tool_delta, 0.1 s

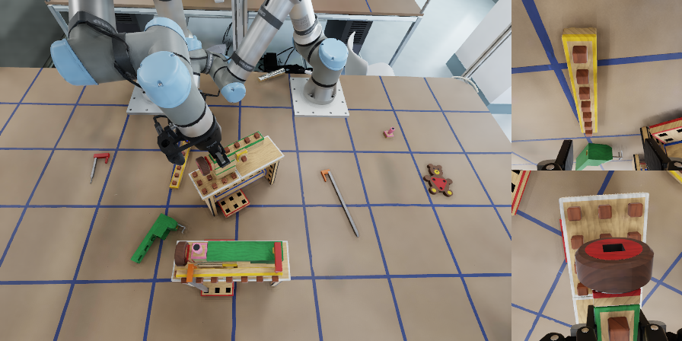R -68 555 358, 21 97 14, -52 -1 86, 32. L -222 709 542, -7 71 -70, 100 1 -10, 66. Camera 809, 4 87 50, 100 -4 0

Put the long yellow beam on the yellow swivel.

R500500500500500500468 L507491511500500500499
